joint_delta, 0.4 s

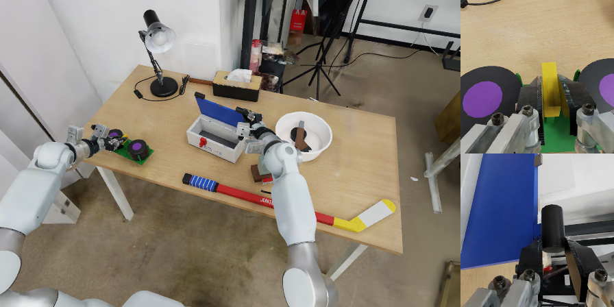R joints -102 -69 78 58 65 7 -26, 767 -24 225, 79 57 -23, 33 -7 94, 20. L joints 64 57 -19 -82 -135 29 29, 607 432 109, 82 -17 -55, -20 -98 0, 12. Camera 30 -184 952, 58 17 -79, 28 -96 0

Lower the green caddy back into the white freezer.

R500500500500500500500480 L496555475552443533502488
